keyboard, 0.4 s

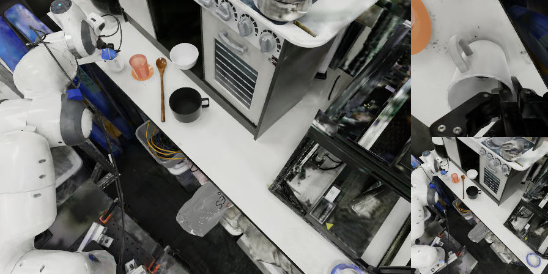R -459 870 811, 1 97 26, -99 5 -15, 8. Camera 848, -3 90 44, 100 3 0

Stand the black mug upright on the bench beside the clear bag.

> r14 s2 z34
